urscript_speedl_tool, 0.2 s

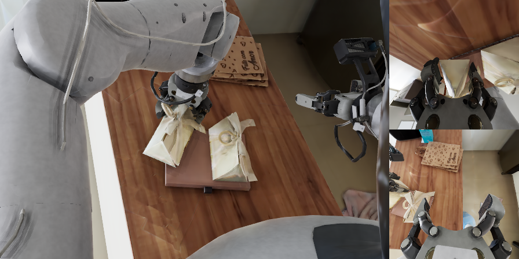R 367 537 513, -24 60 76, 96 1 29, 121. L 96 655 503, 0 100 0, 93 0 -37, 66. Camera 704, 15 80 58, 98 -19 0

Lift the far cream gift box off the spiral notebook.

speedl(in_tool([0.000, 0.000, 0.000, 0.00, 0.00, 0.00]), a=5) # right
rq_move(0) # right
speedl(in_tool([0.023, -0.035, 0.000, 0.01, -0.03, 0.68]), a=5) # left
rq_move(129) # left
